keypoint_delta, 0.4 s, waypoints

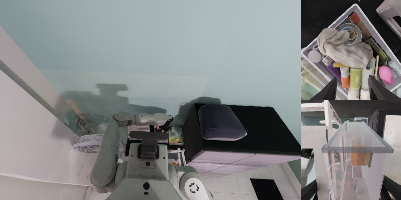R 238 1244 125, 26 -2 97, 5 100 0, 71. L 155 1175 521, -19 98 -10, -74 -7 67, 43. Camera 1315, 2 78 62, 100 -2 0

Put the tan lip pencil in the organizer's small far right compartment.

R500500500502540500498458500 L516557491497501499506501495
